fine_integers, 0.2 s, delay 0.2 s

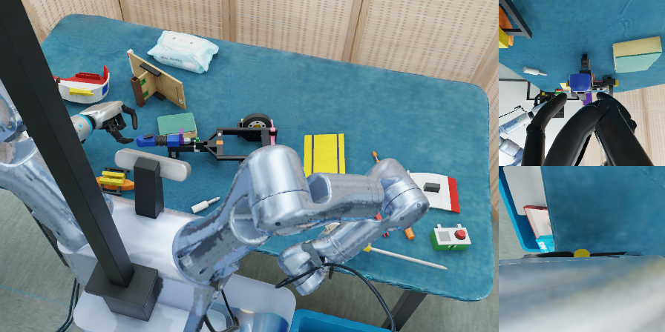R 226 -377 40, -12 -24 -96, 99 -1 -12, 15, tips -5 100 108, -24 112 138, -25 80 84, -39 82 69, -57 80 62. L 352 214 96, 15 -82 -55, 98 18 1, 35, tips 28 92 117, 56 120 141, 46 80 85, 53 84 62, 67 80 48. Camera -353 -277 1058, 57 15 -80, 27 -96 1
22591,-37698,3996,21344,21552,-3967,1472,-542,9977,10834,-2405,11186,13762,-2465,8048,8364,-3916,8195,6908,-5667,8002,6161,35192,21396,9622,14537,17376,-7738,3523,2769,9182,11714,5621,11985,14101,4616,7988,8467,5307,8424,6185,6675,8022,4831

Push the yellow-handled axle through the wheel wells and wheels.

22647,-37633,4809,21227,21609,-3911,0,-543,9976,10837,-2405,11186,13762,-2465,8048,8364,-3916,8195,6908,-5667,8001,6161,35198,21388,9625,14555,17352,-7740,4090,2750,9203,11676,5614,11908,14077,4616,7988,8467,5307,8425,6185,6675,8023,4831
